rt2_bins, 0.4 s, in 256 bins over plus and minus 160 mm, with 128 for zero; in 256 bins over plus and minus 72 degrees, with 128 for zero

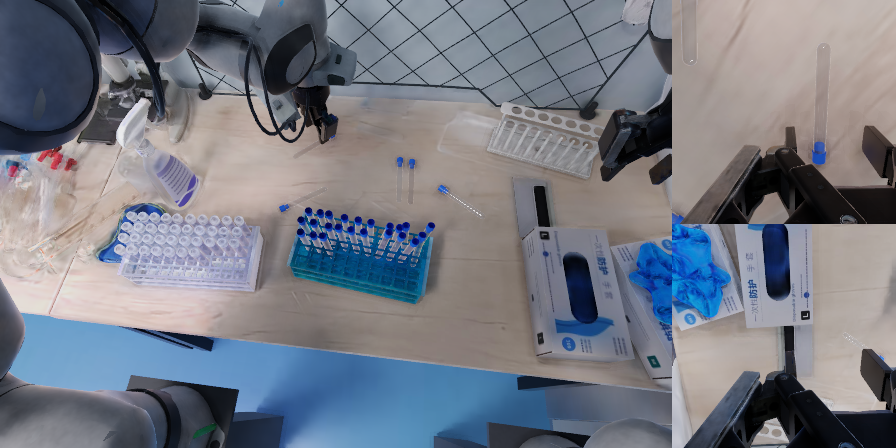R 373 -310 298, 0 0 -100, -1 100 0, 54. L 607 144 48, 1 0 -100, 75 66 1, 55. Camera 73 -2 718, 42 10 -90, 12 -99 -6

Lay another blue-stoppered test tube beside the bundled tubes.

0 128 128 128 128 128 128 98 129 128 122 128 128 128 146
